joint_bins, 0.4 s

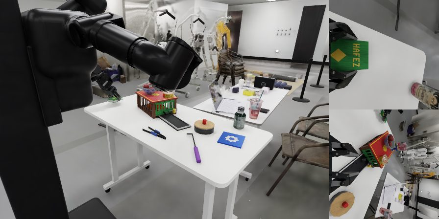R joints -14 -74 41 -138 -71 22 -24, 410 -146 260, 71 49 -51, 57 -82 1, 38. L joints -26 62 -45 -75 89 35 24, 487 496 41, 49 12 -87, 25 -97 0, 70. Camera -326 -869 542, 66 66 -36, 70 -71 0

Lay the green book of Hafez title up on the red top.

128 128 128 128 128 128 128 92 131 132 129 121 132 128 131 69
